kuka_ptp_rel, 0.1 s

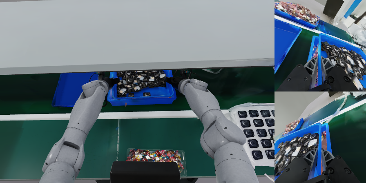R joints -33 -76 32 -22 81 20 11, 708 -140 74, 73 37 -57, 8 -87 -48, 6. L joints 52 -73 -65 -56 -59 32 16, 681 175 98, 78 -17 -60, 8 -93 36, 7. Camera -17 1 939, 59 4 -80, 2 -100 -3

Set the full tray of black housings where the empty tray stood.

R: PTP_REL {A1 -0.30, A2 0.82, A3 0.28, A4 -2.05, A5 0.32, A6 0.42, A7 -1.20}
R: GRIP(0.0)
L: PTP_REL {A1 0.03, A2 0.02, A3 -0.20, A4 -0.72, A5 -0.18, A6 0.47, A7 0.57}
L: GRIP(0.0)
